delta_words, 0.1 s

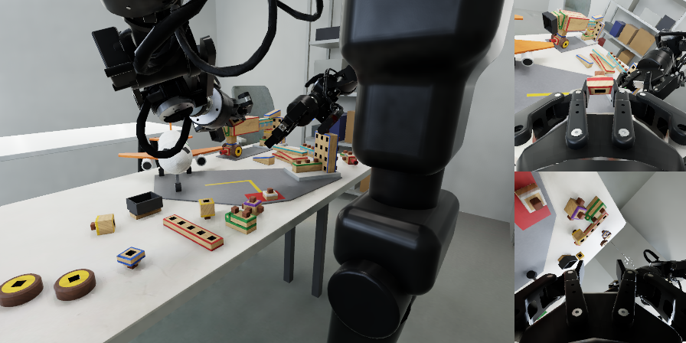R 39 131 699, -61 42 -67, 32 -65 -69, 48. L -50 79 665, 27 27 92, 89 -44 -14, 31. Camera 296, 0 29 96, 100 0 0

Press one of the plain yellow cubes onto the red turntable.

R up 6 away 4 tipnear 8 cw 5 tipright 2 close 1 L right 7 down 4 away 5 tipnear 1 cw 5 tipleft 8 close 31
